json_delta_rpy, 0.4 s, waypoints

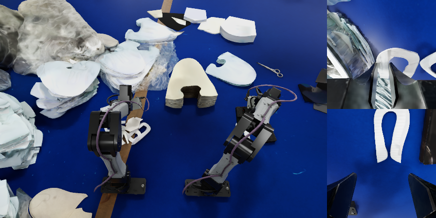R 267 -393 99, 23 1 -97, 0 -100 -1, 86. L 390 294 80, 53 41 -74, -73 -22 -65, 19. Camera -186 -4 969, 54 2 -84, 3 -100 -1

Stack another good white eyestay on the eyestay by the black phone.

{"right": {"position": {"x": -0.9, "y": 0.7, "z": -1.0}, "rotation": {"roll": 0.0, "pitch": -0.2, "yaw": 0.0}, "grip": 1.00}, "left": {"position": {"x": -2.2, "y": 1.6, "z": 5.7}, "rotation": {"roll": 0.2, "pitch": -0.8, "yaw": 0.4}, "grip": 0.00}}
